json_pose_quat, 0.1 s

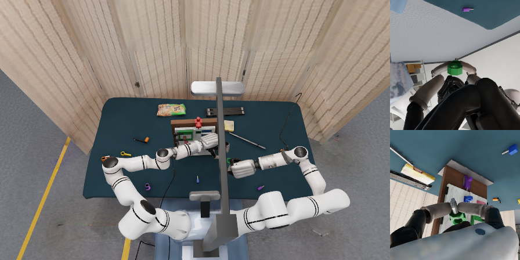R 279 -151 233, 66 36 -66, -57 81 -13, 8, tips 15 97 111, 5 111 147, -8 78 94, -25 82 77, -43 76 77. L 317 -105 266, -58 -66 -49, 64 -73 23, 32, tips 19 94 119, 44 121 142, 34 75 79, 51 74 70, 61 80 51. Camera -129 49 1255, 51 -2 -86, -2 -100 0
{"right": {"position": [0.279, -0.151, 0.233], "rotation": [0.405, -0.301, 0.861, 0.068], "gripper": 0.008, "thumb": [0.015, 0.097, 0.111], "index": [0.005, 0.111, 0.147], "middle": [-0.008, 0.078, 0.094], "ring": [-0.025, 0.082, 0.077], "little": [-0.043, 0.076, 0.077]}, "left": {"position": [0.317, -0.105, 0.266], "rotation": [0.268, 0.826, 0.247, -0.430], "gripper": 0.032, "thumb": [0.019, 0.094, 0.119], "index": [0.044, 0.121, 0.142], "middle": [0.034, 0.075, 0.079], "ring": [0.051, 0.074, 0.070], "little": [0.061, 0.080, 0.051]}}

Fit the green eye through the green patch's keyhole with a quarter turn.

{"right": {"position": [0.281, -0.147, 0.237], "rotation": [0.410, -0.285, 0.864, 0.073], "gripper": 0.000, "thumb": [0.015, 0.097, 0.112]}, "left": {"position": [0.315, -0.107, 0.268], "rotation": [0.272, 0.820, 0.241, -0.441], "gripper": 0.038, "thumb": [0.019, 0.094, 0.118]}}
